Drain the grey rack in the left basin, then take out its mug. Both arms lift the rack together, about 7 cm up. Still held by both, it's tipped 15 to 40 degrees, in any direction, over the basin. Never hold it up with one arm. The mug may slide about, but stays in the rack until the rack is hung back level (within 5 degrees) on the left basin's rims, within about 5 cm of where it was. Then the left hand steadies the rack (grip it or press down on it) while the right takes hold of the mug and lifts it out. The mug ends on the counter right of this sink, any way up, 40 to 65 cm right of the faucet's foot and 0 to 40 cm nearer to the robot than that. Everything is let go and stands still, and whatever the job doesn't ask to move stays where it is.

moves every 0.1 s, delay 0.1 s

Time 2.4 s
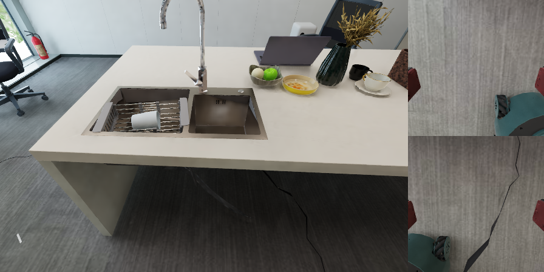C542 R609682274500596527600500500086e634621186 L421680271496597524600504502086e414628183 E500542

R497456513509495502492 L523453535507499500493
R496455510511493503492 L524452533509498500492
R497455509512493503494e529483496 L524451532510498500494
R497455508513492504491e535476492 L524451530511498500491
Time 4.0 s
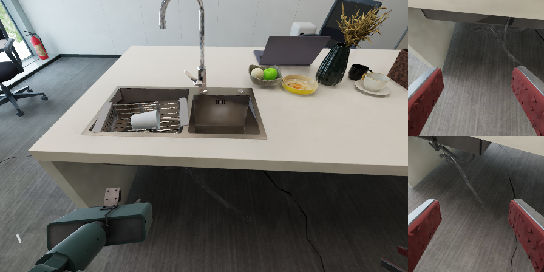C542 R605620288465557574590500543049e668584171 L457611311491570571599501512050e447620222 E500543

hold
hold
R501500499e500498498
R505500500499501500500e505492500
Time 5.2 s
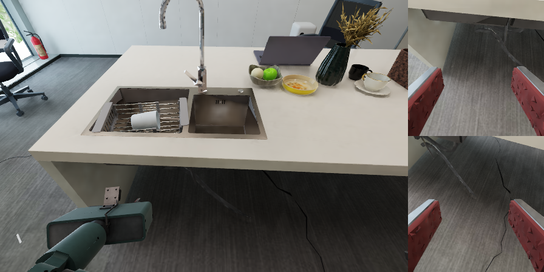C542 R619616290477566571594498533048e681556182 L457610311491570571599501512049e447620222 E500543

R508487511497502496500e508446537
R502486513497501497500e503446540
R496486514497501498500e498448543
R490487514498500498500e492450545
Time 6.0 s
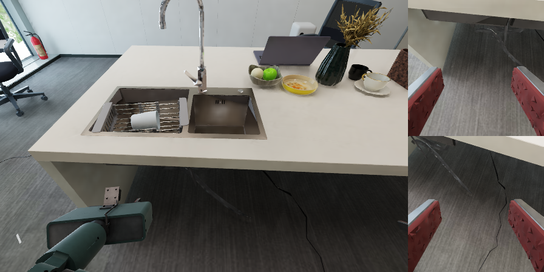C542 R614605300483572567595496530048e678514217 L457610311491570571599501512049e447620222 E500543

R472500505497497501500e477474538
R473500503497497501500e477479534
R475501501497497501500e479483528
R480502500498498501500e482488523
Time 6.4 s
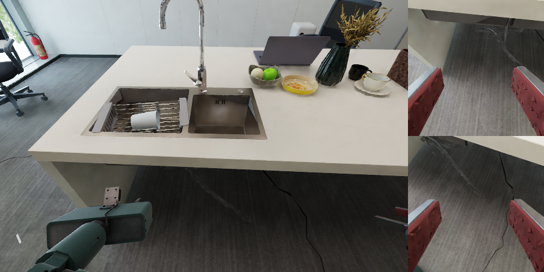C542 R603605302479575563594498533048e668503231 L457610311491570571599501512049e447620222 E500542

R485502499e487492516
R491502499499499500500e492496510
R497501499e497498503
hold
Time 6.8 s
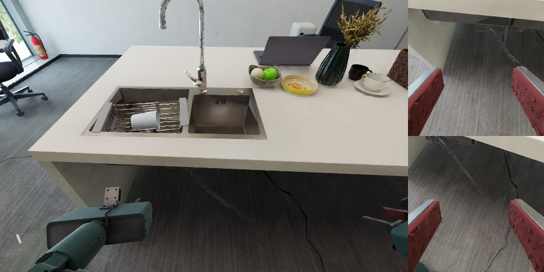C542 R598605302478576561594499535048e663499238 L457610311491570571599501512049e447620222 E500542

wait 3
B505502500
B509505500
B513507500
B516509500
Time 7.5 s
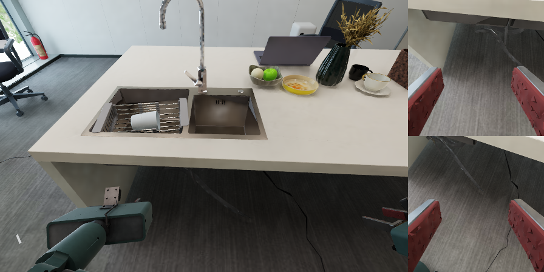C542 R598605302477576561594500535048e663499238 L457610311491570571599501512049e447620222 E500542

B516509500
B516509500
B516509500
B516509500
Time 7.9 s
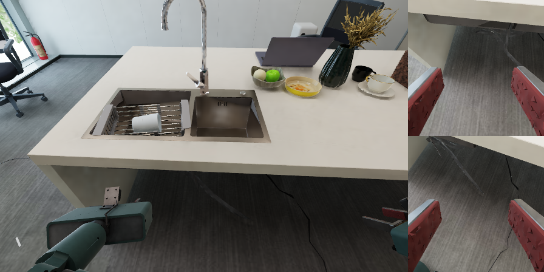C542 R598605302477576561594500535048e663499238 L457610311491570571599501512049e447620222 E500542

B516510500
B516510500
B516510500
B516509500
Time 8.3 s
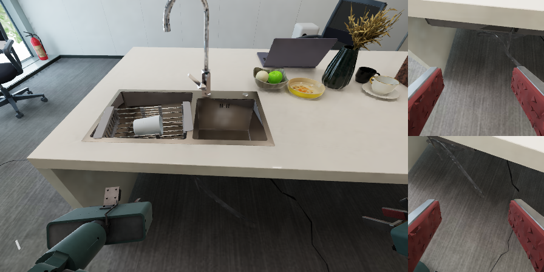C542 R598605302477576561594500535048e663499238 L457610311491570571599501512049e447620222 E500542

B516509500
B516509500
B516509500
B517509500
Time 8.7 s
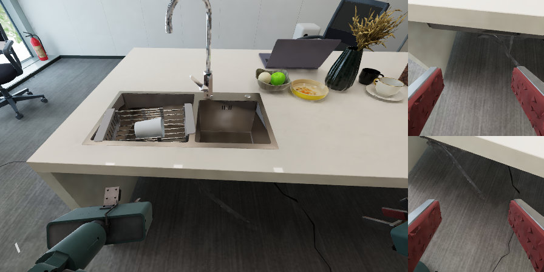C542 R598605302477576561594500535048e663499238 L457610311491570571599501512049e447620222 E500542

B517509500
B517510500
B516510500
B516510500
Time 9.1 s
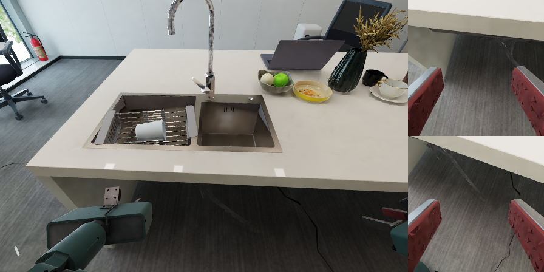C542 R598605302477576561594500535048e663499238 L457610311491570571599501512049e447620222 E500542

B516509500
B516509500
B516509500
B516509500
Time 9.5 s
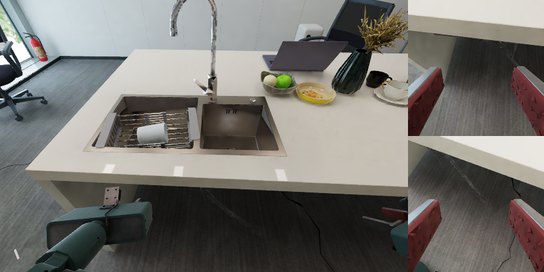C542 R598605302477576561594500535048e663499238 L457610311491570571599501512049e447620222 E500542

B516509500
B516509500
B516510500
B516510500
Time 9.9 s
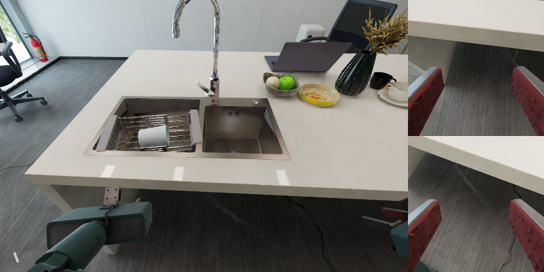C542 R598605302477576561594500535048e663499238 L457610311491570571599501512049e447620222 E500542

B516510500
B516509500
B517509500
B517509500
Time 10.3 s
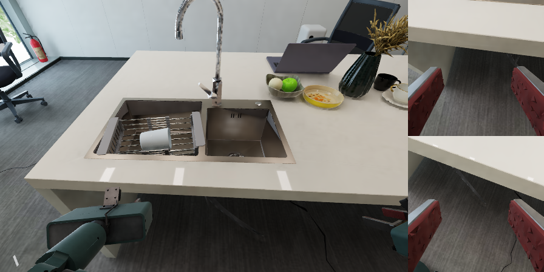C542 R598605302477576561594500535048e663499238 L457610311491570571599501512049e447620222 E500542

B517509500
B516509500
B516509500
B516509500
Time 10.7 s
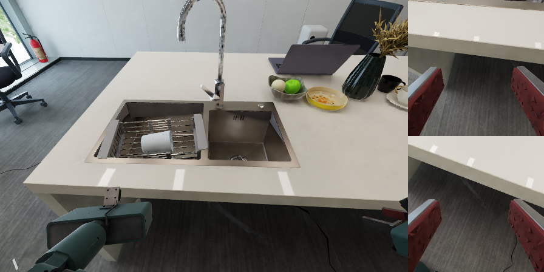C542 R598605302477576561594500535048e663499238 L457610311491570571599501512049e447620222 E500542

B516510500
B516510500
B516510500
B516509500
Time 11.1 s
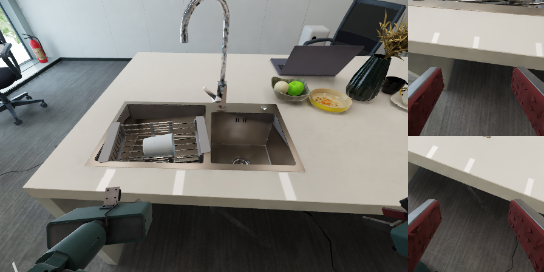C542 R598605302477576561594500535048e663499238 L457610311491570571599501512049e447620222 E500542

B516509500
B516509500
B516509500
B516509500
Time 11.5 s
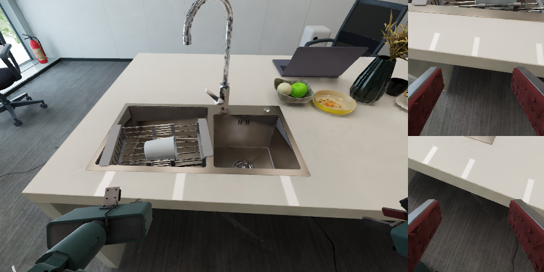C542 R598605302477576561594500535048e663499238 L457610311491570571599501512049e447620222 E500542

B516509500
B516510500
B516510500
B517510500
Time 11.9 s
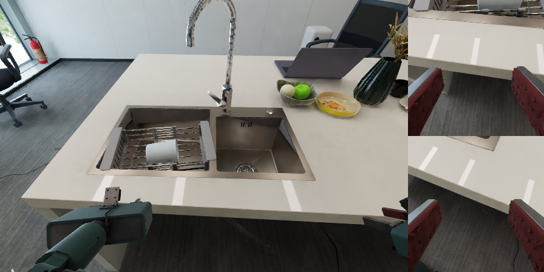C542 R598605302477576561594500535048e663499238 L457610311491570571599501512049e447620222 E500542

B517509500
B517509500
B516509500
B516509500
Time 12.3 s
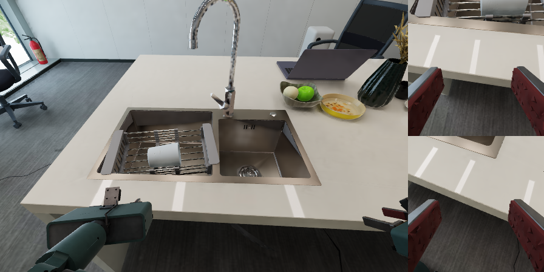C542 R598605302477576561594500535048e663499238 L457610311491570571599501512049e447620222 E500542

B516509500
B516509500
B516510500
B516510500
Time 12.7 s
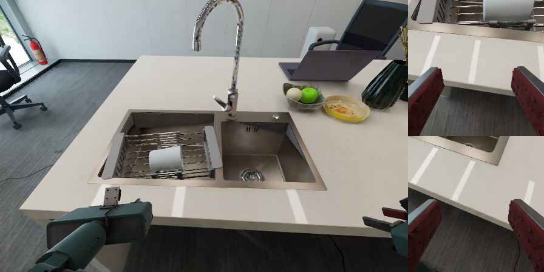C542 R598605302477576561594500535048e663499238 L457610311491570571599501512049e447620222 E500542

B516510500
B516509500
B516509500
B516509500
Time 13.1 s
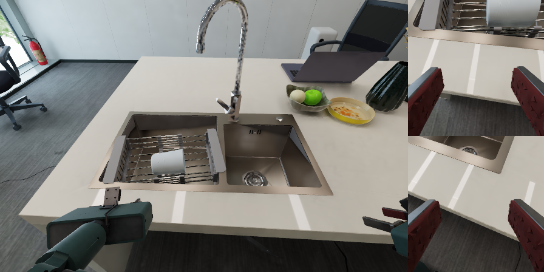C542 R598605302477576561594500535048e663499238 L457610311491570571599501512049e447620222 E500542

B516509500
B516509500
B516509500
B517509500
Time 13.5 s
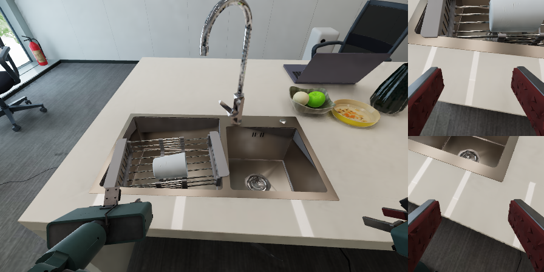C542 R598605302477576561594500535048e663499238 L457610311491570571599501512049e447620222 E500542

B517510500
B517510500
B516510500
B516509500
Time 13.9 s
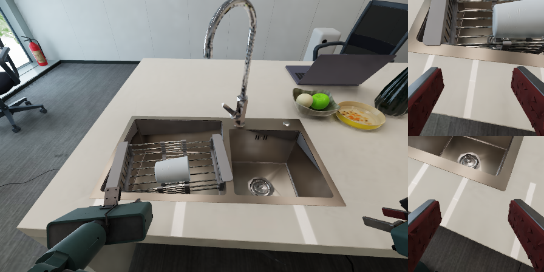C542 R598605302477576561594500535048e663499238 L457610311491570571599501512049e447620222 E500542

B516509500
B516509500
B516509500
B516509500
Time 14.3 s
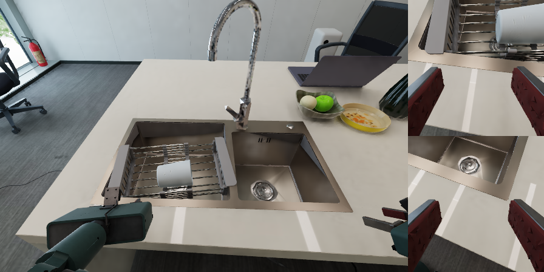C542 R598605302477576561594500535048e663499238 L457610311491570571599501512049e447620222 E500542

B516509500
B516510500
B516510500
B516510500
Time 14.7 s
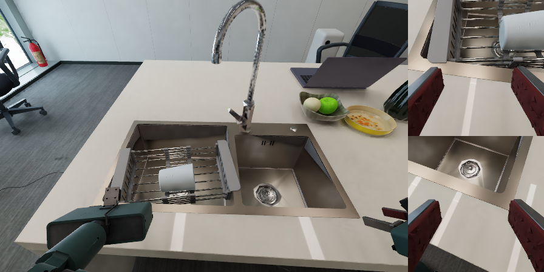C542 R598605302477576561594500535048e663499238 L457610311491570571599501512049e447620222 E500542

B516509500
B516509500
B516509500
B516509500
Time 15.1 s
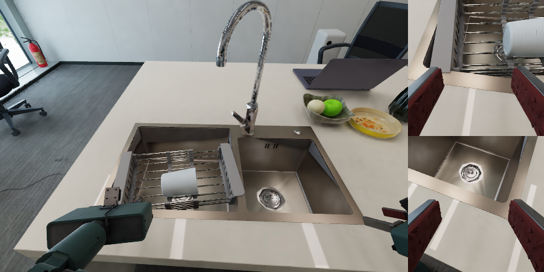C542 R598605302477576561594500535048e663499238 L457610311491570571599501512049e447620222 E500542

B517509500
B517509500
B517509500
B516510500
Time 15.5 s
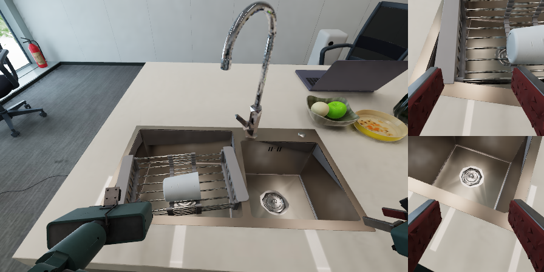C542 R598605302477576561594500535048e663499238 L457610311491570571599501512049e447620222 E500542

B516510500
B516510500
B516509500
B516509500
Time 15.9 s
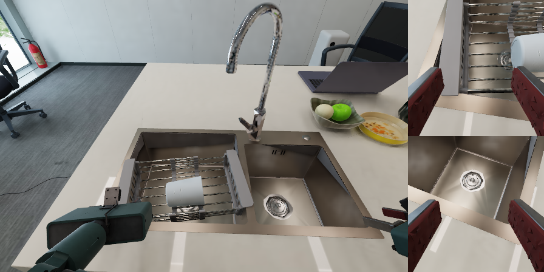C542 R598605302477576561594500535048e663499238 L457610311491570571599501512049e447620222 E500542

B516509500
B516509500
B516509500
B516509500
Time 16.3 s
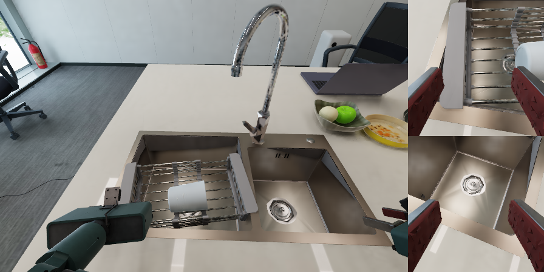C542 R598605302477576561594500535048e663499238 L457610311491570571599501512049e447620222 E500542

B516509500
B516510500
B516510500
B516510500
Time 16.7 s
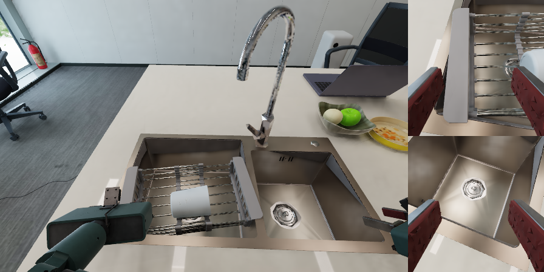C542 R598605302477576561594500535048e663499238 L457610311491570571599501512049e447620222 E500542

B517509500
B517509500
B517509500
B516509500
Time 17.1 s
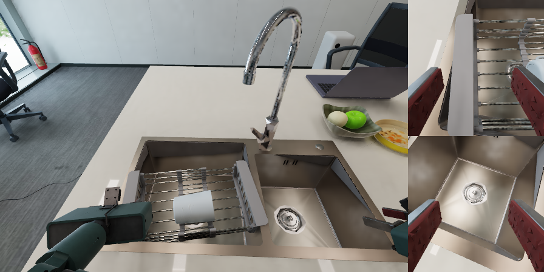C542 R598605302477576561594500535048e663499238 L457610311491570571599501512049e447620222 E500542

B516509500
B516509500
B516510500
B516510500
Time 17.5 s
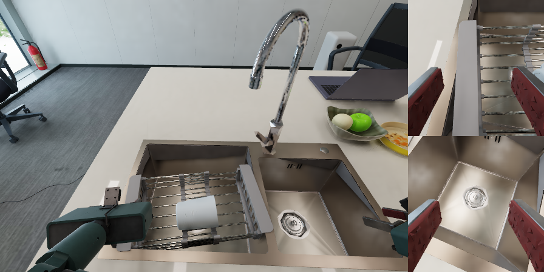C542 R598605302477576561594500535048e663499238 L457610311491570571599501512049e447620222 E500542

B516510500
B516509500
B512507500
B508504500
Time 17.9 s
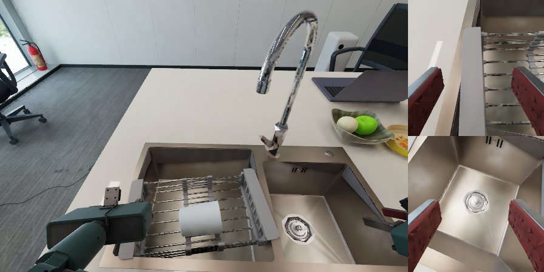C542 R598605302477576561594500535048e663499238 L457610311491570571599501512049e447620222 E500542

hold
hold
hold
hold
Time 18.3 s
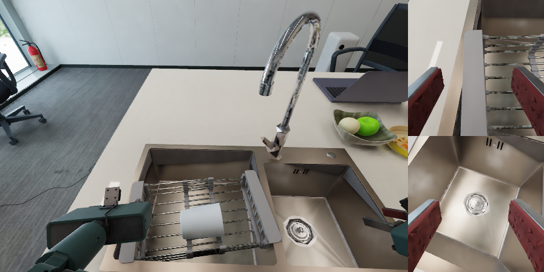C542 R598605302477576561594500535048e662499239 L457610311491570571599501512049e447620222 E500542

R490502505500501500500 L500503500
R480504509501502501500 L500506500
R468507513501503501500 L499509501
R459509517502505500500 L499510501
R451511520502505500500 L498511501e501502486
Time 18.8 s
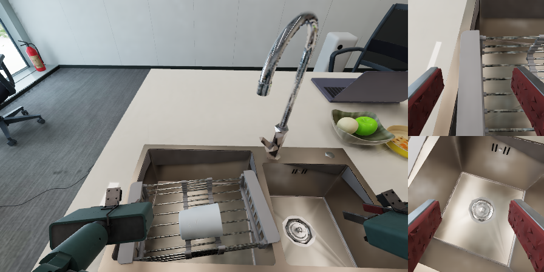C542 R587607307480574564595500530048e652500253 L457612312491570571599500512049e447621221 E500542

R445513522502505500500 L498513501e502502483
R445512523503505500500 L498515500
R445512522503505500500 L498515501500500499500
R449513520502505501500 L499513501
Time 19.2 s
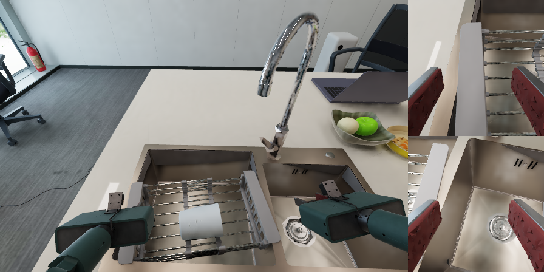C542 R565611317485571568598500521048e625505274 L456617313491569571599500512049e446622216 E500542

R453513518502505501500 L499512501
R463517515502504500500 L499511501e502500489
R470521511501503500500 L499509500e504499488
R485522506 L499507500
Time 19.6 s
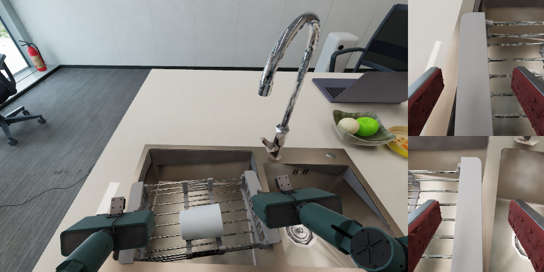C542 R547618325490569572599500514048e603512283 L456623313491569572599500512049e444624212 E500542

R496521501 L499506500
R499511500 L499504500
R500502499
hold
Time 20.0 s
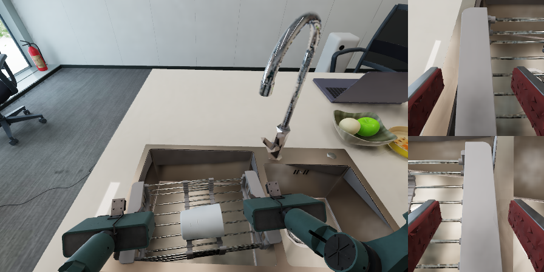C542 R545625326491569572599500513048e598519285 L456624313492569571599499513049e445624211 E500542

hold
R501503499501500497500 L501503499500499504500
R501506498501500493500 L501507499499499507500
R500507498501499492500 L500508499499500508500
R500507498501499492500 L500509499499500508500
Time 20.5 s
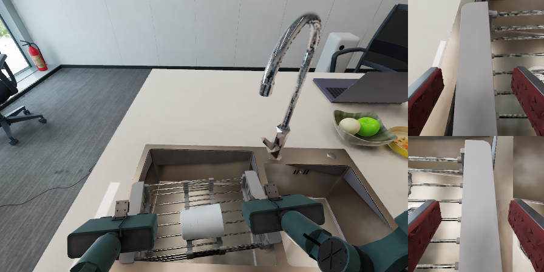C542 R544626325495569573599494513048e594519285 L456626313486569571599506513049e445624210 E500542

R500508498500500494500 L500509499499500505500e504499493
R500509499 L500509499e505498491
R501509499 L500509499
R500509499 L500509500
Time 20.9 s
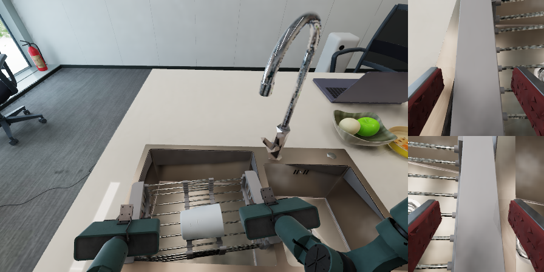C542 R545629325499569573598487513048e589521285 L456630313482569570598513513049e445624208 E500542

R500505500 L500505500
hold
hold
hold
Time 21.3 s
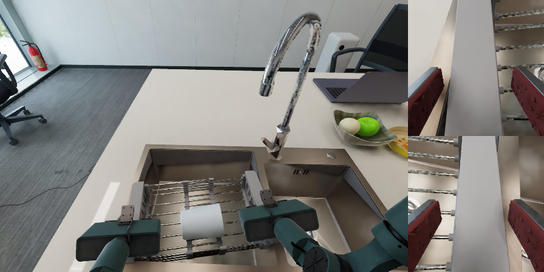C542 R545631324499569573598487513048e589523285 L456631313482569570598512513049e444624208 E500542

R501500500501500500491 L499501500500500501490
R502501500501500500491 L498501500500500501490
R501501500500500500460 L499501500500500500460
R500501500500500500460 L500501500500500500460
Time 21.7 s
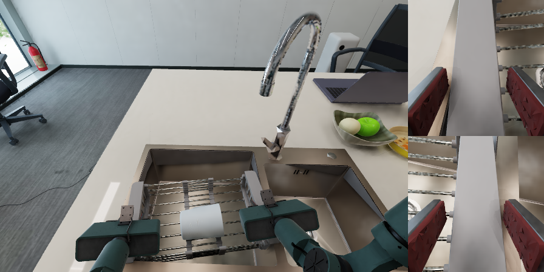C542 R545631325499568573598487513041e589523285 L455631313481568571598513513041e444624208 E500542

R500500500500500500460 L501500499500500500461
R501500500500500500460 L500501499500500500461
R501500500500500499460 L500501500500500500461
hold
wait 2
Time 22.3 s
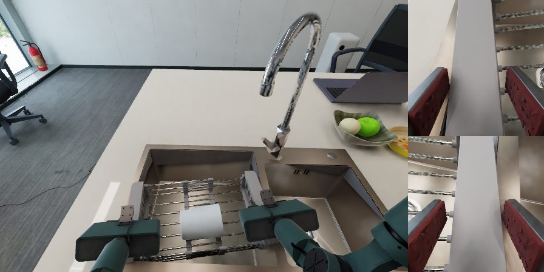C542 R545631325499568573598487513040e589523285 L455631313481568571598513513041e444624208 E500542

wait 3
R500495501 L500495500
R499489500 L499489500
R499479501 L499479500
R499471502 L499471501
R499468502 L499468501e522487511
